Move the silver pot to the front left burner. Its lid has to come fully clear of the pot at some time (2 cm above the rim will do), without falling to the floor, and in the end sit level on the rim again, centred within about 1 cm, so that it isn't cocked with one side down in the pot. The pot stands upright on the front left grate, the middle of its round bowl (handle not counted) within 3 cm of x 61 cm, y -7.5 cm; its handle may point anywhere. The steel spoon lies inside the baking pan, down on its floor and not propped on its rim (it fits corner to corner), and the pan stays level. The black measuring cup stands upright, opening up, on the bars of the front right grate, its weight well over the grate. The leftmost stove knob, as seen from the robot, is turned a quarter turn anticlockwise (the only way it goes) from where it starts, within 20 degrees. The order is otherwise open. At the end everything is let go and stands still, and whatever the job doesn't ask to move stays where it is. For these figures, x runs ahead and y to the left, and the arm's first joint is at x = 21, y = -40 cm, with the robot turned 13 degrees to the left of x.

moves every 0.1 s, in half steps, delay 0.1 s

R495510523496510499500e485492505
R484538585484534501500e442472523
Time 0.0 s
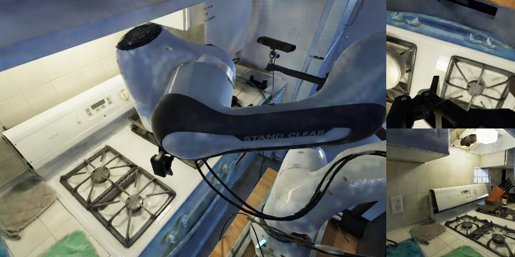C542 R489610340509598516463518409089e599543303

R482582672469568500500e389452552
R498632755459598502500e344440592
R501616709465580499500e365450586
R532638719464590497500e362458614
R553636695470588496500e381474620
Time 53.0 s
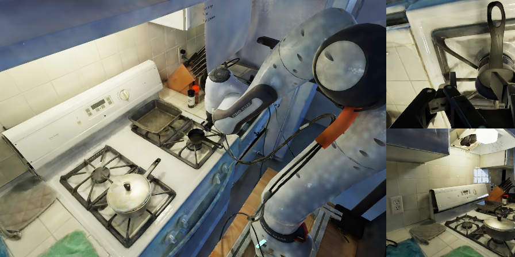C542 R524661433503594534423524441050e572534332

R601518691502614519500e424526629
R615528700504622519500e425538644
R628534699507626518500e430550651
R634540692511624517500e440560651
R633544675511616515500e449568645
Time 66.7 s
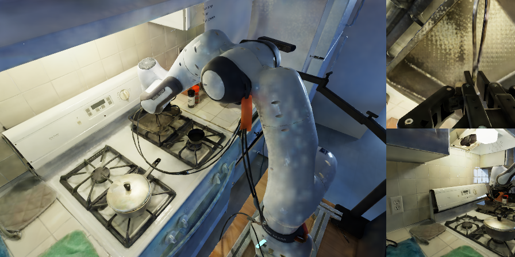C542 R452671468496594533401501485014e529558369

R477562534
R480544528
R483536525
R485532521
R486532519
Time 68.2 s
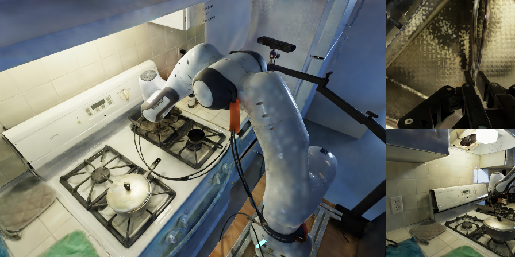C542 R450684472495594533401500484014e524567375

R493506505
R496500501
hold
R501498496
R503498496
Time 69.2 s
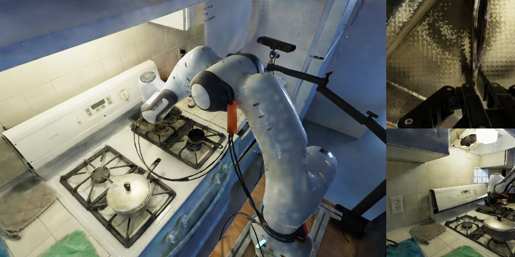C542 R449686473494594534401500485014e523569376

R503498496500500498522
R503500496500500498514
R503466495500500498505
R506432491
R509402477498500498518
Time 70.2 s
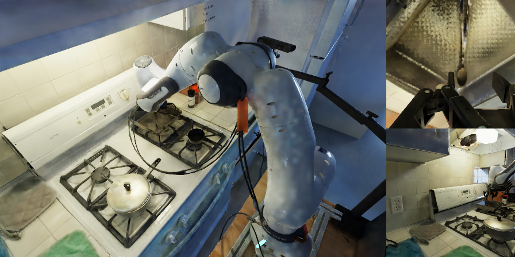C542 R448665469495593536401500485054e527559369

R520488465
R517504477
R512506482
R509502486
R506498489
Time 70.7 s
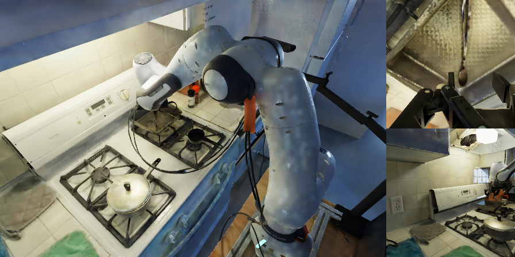C542 R450662465495594535401501485054e530555366

R504494493
R503494496
R504496499
R504500501
hold
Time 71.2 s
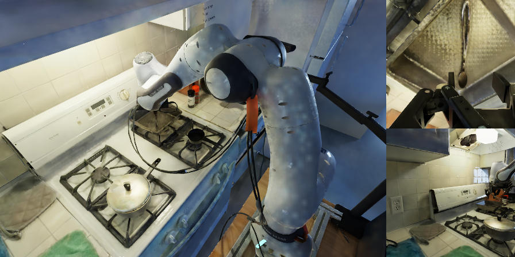C542 R450662464495594534401500485054e531554365

hold
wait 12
R495496493e499498496
R485486462500496498500e503486478
R475470415501488496500e508466451
R468450358502482492500e522444417
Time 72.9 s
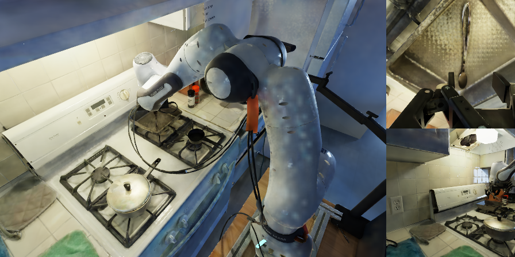C542 R450662462495594534401501483054e531553363

R475430299502476490500e545422385
R494418254500472490500e576408363
R514434307499478494500e574424391
R540440290499476494500e602426393
R565452270497472493500e632430399
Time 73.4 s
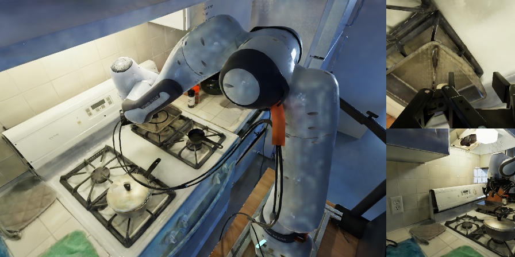C542 R441652429495594534405506468054e536544348

R586466228493466492500e663436403
R576476285493474496500e640452429
R595484273490470498500e662464448
R616502269488464498500e681478477
R639522245484458497500e698492503
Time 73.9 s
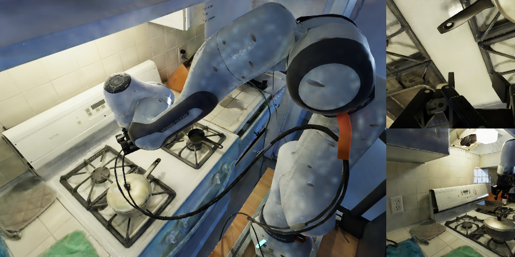C542 R450647388494595531413511451054e556535334

R612520305486468499500e659500513
R624528309482466498500e660514538
R630536321480462498500e651526560
R639548317480460496500e643538577
R637550326480460496500e631544587
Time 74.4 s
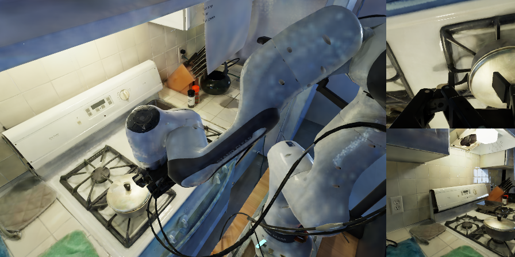C542 R470653351493597523427511432054e580535336

R618542355482466498500e609546586
R586528400484476499500e581540570
R551512441487486501500e555530550
R525502468489492502500
R510498484491496502500
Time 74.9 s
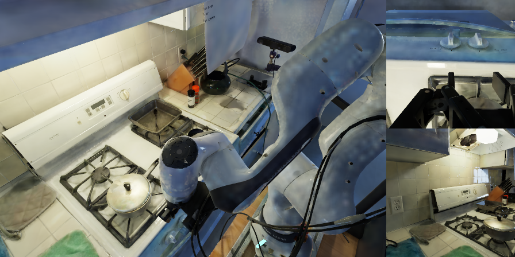C542 R487660331493598516440508421054e594539345

R505498487494498501500
R504498489494498501500
R504500489496496501500
R504498489
R504498493
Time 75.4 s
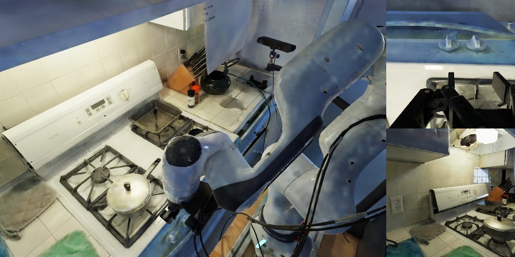C542 R488660330492599514440506420054e596540347

R501498496
hold
hold
hold
hold
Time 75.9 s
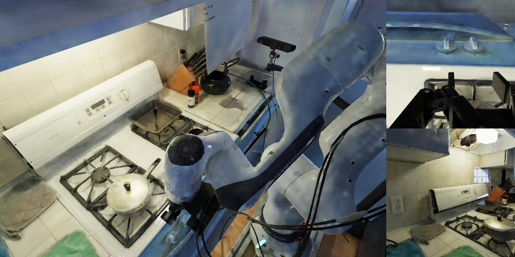C542 R488659329491599513441505420054e597541348

hold
R497530495500500498494
R494560489500500498494
R492588482500500500494
R489584483
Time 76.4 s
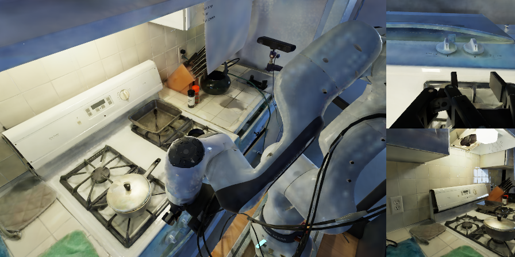C542 R488662328491599512442505419047e594540347

R487592483
R483594482
R480604479500506500500
R483590482500506498500
R484596487500506498500
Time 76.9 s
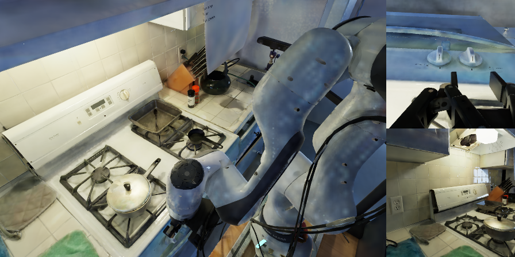C542 R488677325491599512443504418047e578535340

R480598490502506500500
R473606490502506500500
R475588495502506500500
R475588501502506498500
R473588502
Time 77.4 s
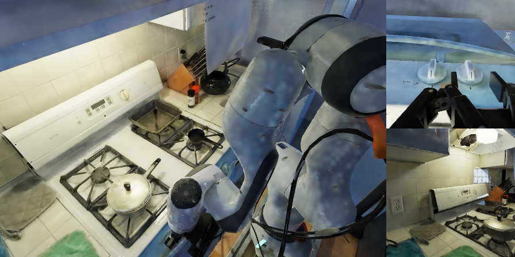C542 R488691323492599512443505418047e556534331

R475568501
R476568505
R478566506
R478564506
R484552501
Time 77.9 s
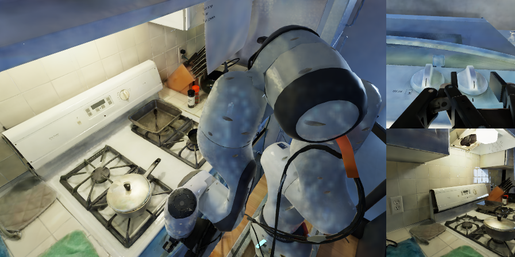C542 R485701324492599513443506418047e540539324

R484548499
R484542497
R484540497
R486538497
R486538497
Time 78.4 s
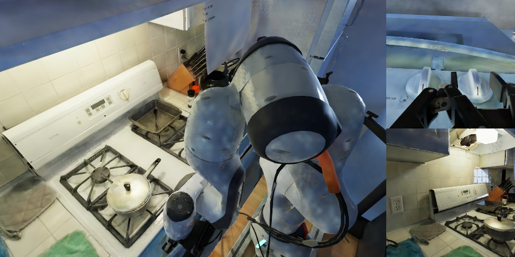C542 R484707325492599513442507418047e531543319

R488536498
R488536498
R491530496
R491524494
R493520492
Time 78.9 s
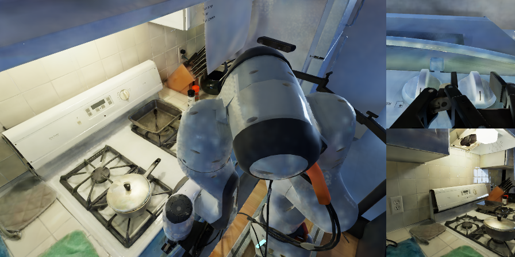C542 R483710326493599514442507418047e526546315

R493516492
R493514492
R493512492
R495512495
R496510497
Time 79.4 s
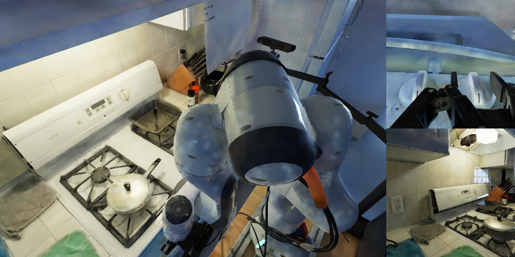C542 R483711325492599513442506419047e525547314

R498506498
hold
hold
hold
R500496498
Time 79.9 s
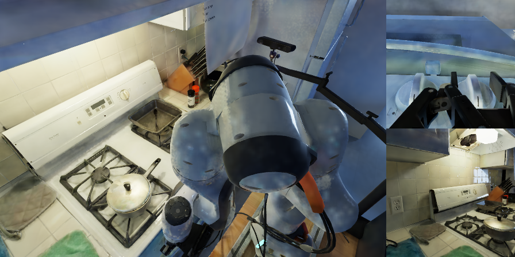C542 R482713325492599513441506420047e523549313

R500496498
R500496498
R500496498
R500496498
R500496498
R500496498
R500496498
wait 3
R504498503
R505500503
R505500503
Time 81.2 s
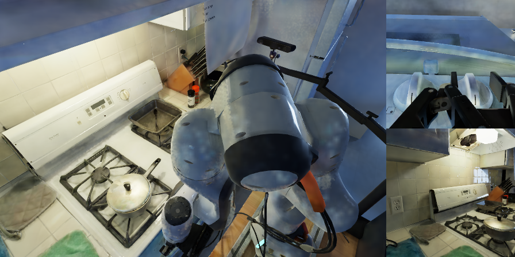C542 R482712324492599512441505419047e523549313

R505500503
R505500503500500500460
R504500503500500500460
R501500504500500500460
R500500502500500500466
R500498502500500500475
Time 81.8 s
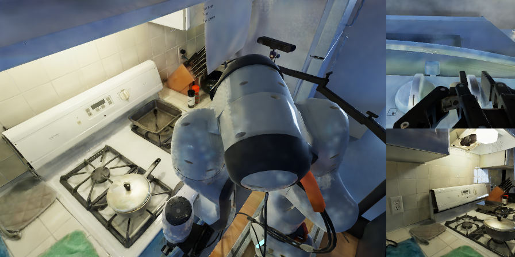C542 R483713324492599512441505419021e523549313

R500498502500500500485
R499500504500500500489
R499500504500500500489
R499500504500500500489
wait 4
R501498504512496490490
R503498507526492481490
R502498509536490473490
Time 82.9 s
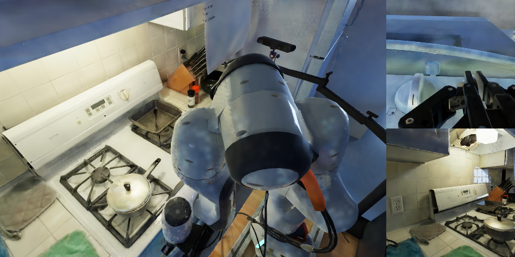C542 R483712324493599515442508419011e524548313

R502498509541488468490
R502498509544488466490
R504498509544486464490
R504498509544486464490
R504496509545486462490
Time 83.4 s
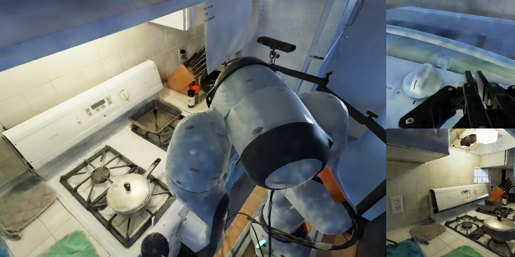C542 R483712325508592539451538421011e524548312

R504496509547486461490
R504496509549488461490
R504496509549488459490
R504496511549488459490
R504494511549488459490
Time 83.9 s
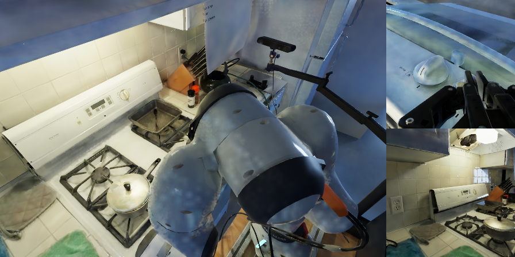C542 R483712325521576562467565431011e519555302

R504494511551488460490
R504494511552488458490
R504494511552488458490
R504492511554488458490
R504492511554488458490
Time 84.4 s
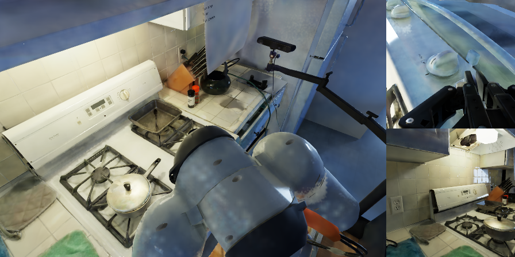C542 R483711326527552581487586450011e513568291

R504492511554488458490
R502492511554490458490
R502492511556490459490
R502490509556490459490
R502492509544492466490
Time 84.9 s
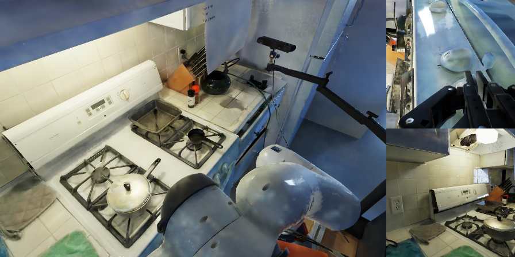C542 R483711326528522593509596475011e509584281

R502494509532496476490
R502494509519498486490
R504496509512500490490
R504496509510500492490
R504496509509500494490
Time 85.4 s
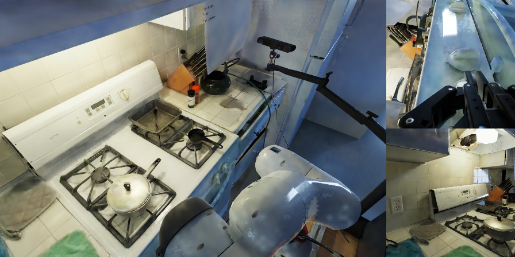C542 R483710326527508596518597487011e508594277

R504496509509500494490
R504496509509500494490
R504496509509500494538
R504494509509500494538
R504496509509500494538
R504504503506500493528
R505510475503498495519
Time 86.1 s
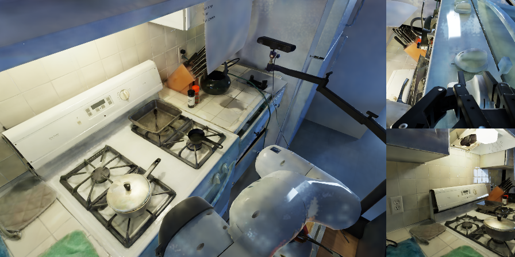C542 R483708328528504596519598490035e508595276

R506516452501498496510
R505516438
R507516446
R513516450
R513516458496504499500
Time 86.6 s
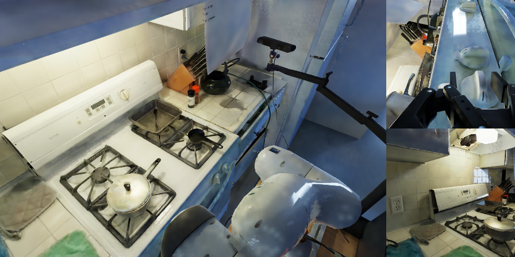C542 R482707323525501597521598493050e509597274

R514516462494506499500
R516516462494506499500
R516516464494506499500
R516516464496506499500
R516516464496506499500
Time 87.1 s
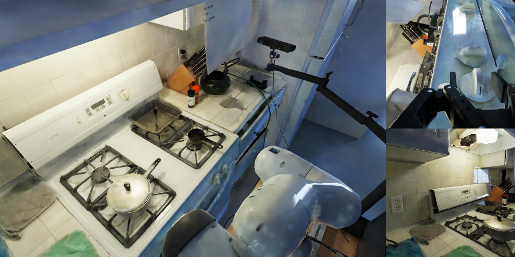C542 R481706319525501597521597493050e510598273

R517518467496506499500
R518520473496506499500
R517520477494504499500
R516518483494504499500
R518518483494506499500
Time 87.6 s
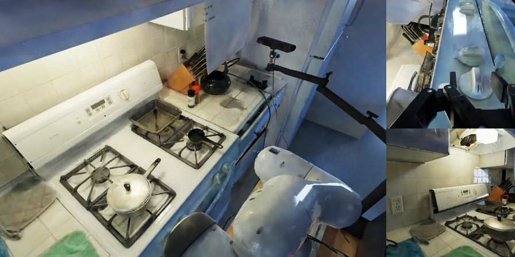C542 R481706316525501597521598494050e511598272

R515518485494506499500
R515518485494506499500
R513516486
R510512492
R505508497
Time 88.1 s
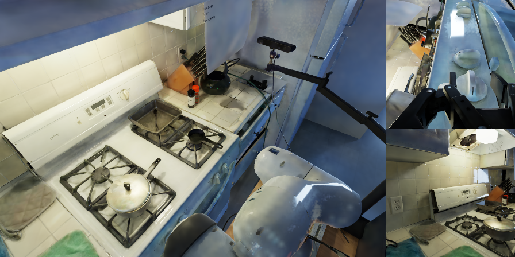C542 R483707315526502596522597492050e511599272

R502506500
R500504502
hold
hold
hold
hold
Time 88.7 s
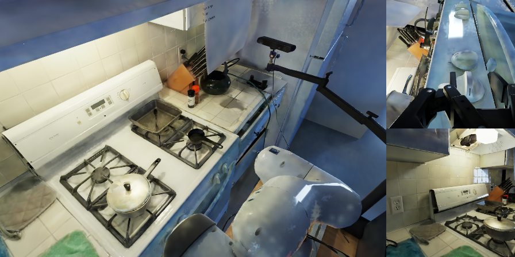C542 R484708314527503596522597491050e510599272

hold
hold
hold
hold
hold
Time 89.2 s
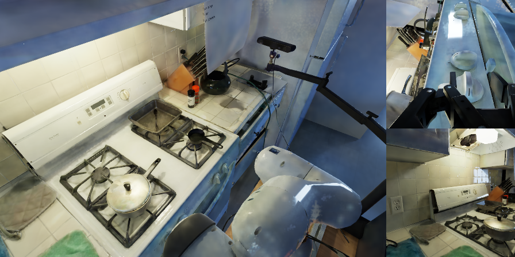C542 R484709314528503596522597491050e510599272

hold
hold
hold
hold
hold
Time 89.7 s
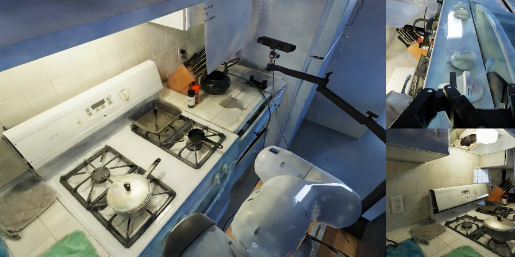C542 R484709314528503596522597490050e510599272

hold
hold
hold
hold
hold
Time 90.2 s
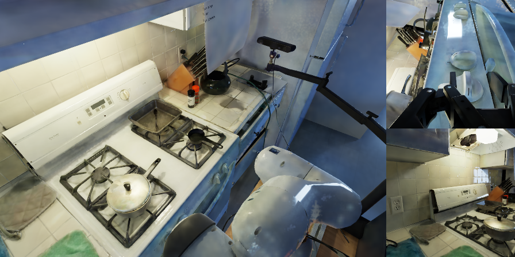C542 R484709314528503596522597490050e510599272

done
